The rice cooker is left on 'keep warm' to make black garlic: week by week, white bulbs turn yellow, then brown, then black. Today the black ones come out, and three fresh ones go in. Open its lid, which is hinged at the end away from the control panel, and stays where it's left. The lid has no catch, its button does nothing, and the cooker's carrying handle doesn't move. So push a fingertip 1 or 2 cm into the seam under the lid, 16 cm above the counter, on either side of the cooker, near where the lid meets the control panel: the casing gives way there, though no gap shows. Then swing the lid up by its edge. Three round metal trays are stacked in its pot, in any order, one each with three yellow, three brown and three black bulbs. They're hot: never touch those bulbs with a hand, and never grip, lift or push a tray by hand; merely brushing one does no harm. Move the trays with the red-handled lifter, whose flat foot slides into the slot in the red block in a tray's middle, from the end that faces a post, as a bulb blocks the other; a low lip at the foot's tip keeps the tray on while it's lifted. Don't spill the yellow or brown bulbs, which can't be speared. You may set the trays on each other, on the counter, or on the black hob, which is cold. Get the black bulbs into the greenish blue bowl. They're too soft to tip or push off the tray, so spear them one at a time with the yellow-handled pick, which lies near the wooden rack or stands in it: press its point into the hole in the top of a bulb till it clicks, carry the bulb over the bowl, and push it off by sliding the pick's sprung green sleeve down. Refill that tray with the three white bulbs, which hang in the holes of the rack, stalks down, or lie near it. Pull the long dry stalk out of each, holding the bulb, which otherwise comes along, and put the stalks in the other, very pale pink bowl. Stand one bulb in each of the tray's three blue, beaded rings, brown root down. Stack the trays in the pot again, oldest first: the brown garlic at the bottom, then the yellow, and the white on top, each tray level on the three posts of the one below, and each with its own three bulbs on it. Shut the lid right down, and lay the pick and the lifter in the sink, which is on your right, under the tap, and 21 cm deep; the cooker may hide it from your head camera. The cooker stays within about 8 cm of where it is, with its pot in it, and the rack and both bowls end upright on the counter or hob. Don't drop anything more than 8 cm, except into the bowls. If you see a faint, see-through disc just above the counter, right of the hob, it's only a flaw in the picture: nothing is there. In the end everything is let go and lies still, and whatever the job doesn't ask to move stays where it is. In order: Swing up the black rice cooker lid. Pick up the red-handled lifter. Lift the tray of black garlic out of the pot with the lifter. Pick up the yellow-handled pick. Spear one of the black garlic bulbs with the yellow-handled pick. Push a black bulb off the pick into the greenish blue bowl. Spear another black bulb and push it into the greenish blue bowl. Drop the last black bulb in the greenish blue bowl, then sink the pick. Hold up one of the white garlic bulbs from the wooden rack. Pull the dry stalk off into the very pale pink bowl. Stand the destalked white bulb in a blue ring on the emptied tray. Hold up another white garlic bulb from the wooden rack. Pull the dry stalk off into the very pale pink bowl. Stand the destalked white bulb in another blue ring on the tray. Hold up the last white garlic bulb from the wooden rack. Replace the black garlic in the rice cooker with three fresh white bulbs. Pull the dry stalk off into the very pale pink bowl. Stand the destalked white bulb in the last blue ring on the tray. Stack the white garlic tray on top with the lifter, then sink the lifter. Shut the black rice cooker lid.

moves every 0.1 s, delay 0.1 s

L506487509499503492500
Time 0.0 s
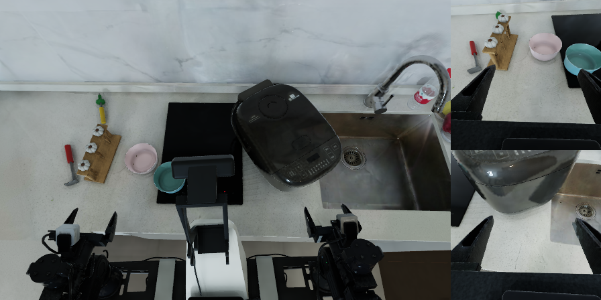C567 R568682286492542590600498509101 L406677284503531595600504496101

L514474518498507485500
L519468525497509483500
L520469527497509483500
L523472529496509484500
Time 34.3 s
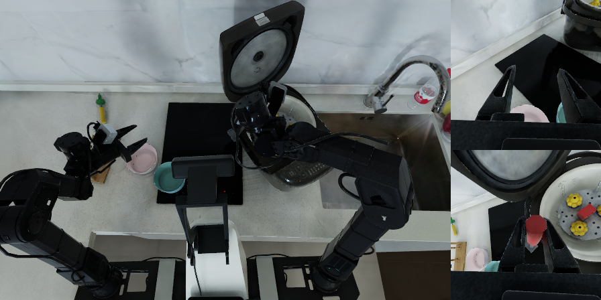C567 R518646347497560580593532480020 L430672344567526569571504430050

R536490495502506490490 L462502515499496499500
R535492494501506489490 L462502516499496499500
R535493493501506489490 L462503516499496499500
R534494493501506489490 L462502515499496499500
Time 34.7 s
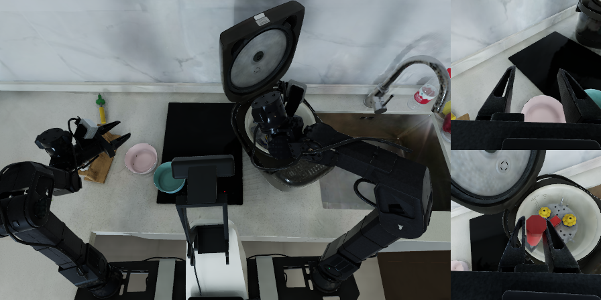C567 R532642345511556582594519474020 L416673348565526571574501432050

R534495492501506489490 L476502510
R530497492500506490490 L490501505
R526499493500505491490 L499499501
R521499495500504493490
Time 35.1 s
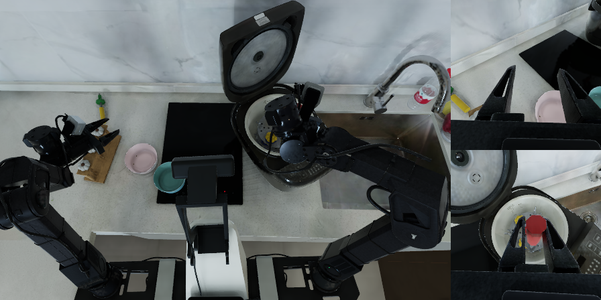C567 R544640343525552581594507466020 L408674351563526573576500435050

R513500497500502496490
R507505498
R504510499499501498490
R503511499
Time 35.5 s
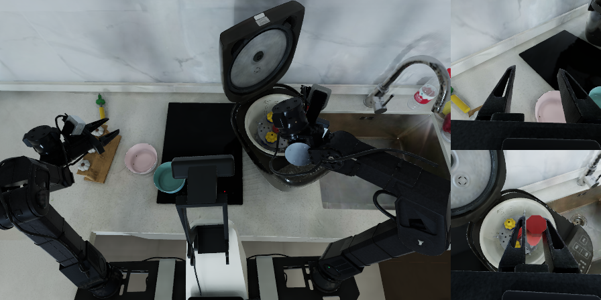C567 R549640342530550581593503463020 L408674351563526573576500435050

R502510499
R502509499
R503509499500501498490
R503508500
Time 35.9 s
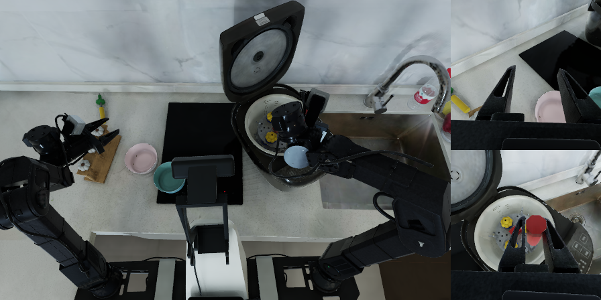C567 R550644342531550581593502463020 L408674351563526573576500435050

R502507500
R502504500
R501501499
R501501500
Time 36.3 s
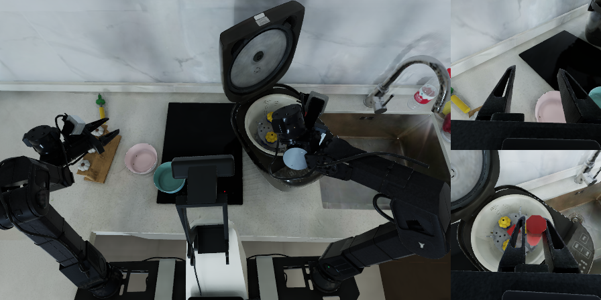C567 R550645342532550580592501462020 L408674351563526573576500435050

hold
R496502508
R493503514
R491504516501500500490
R494503510
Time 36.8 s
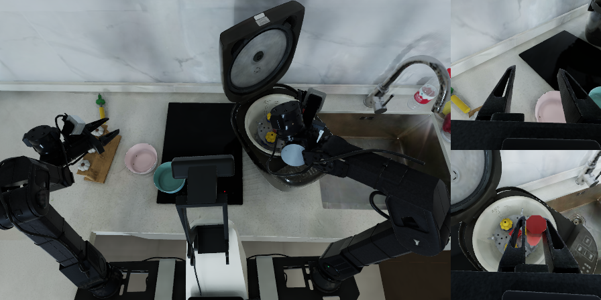C567 R549646344532549581593501462020 L408674351563526573576500435050

R497506504
R499509502
R500511501
R501510500
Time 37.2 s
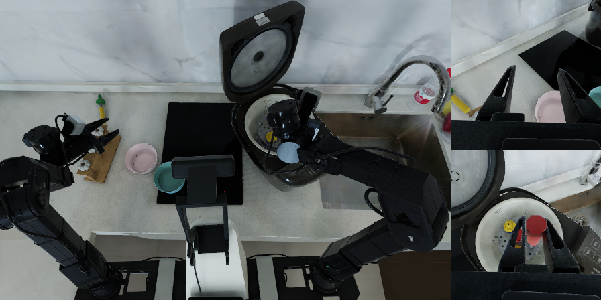C567 R548648346532549581592502462020 L408674351563526573576500435050

R500510500
R500510500
R500509500
R500506500
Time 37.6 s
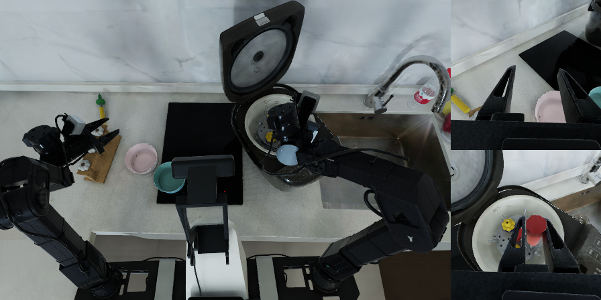C567 R548651346532549581592502462020 L408674351563526573576500435050

R499504501
R499502501
R499502501
hold
